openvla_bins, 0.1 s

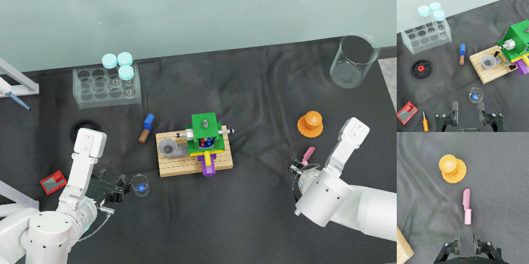R 233 84 1078, 10 -11 99, 82 58 -2, 21. L -172 92 968, 20 -30 93, 96 25 -12, 32. Camera 1083, 0 -44 -90

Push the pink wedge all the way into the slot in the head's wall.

128 128 131 129 128 130 83 128 128 128 128 128 128 118
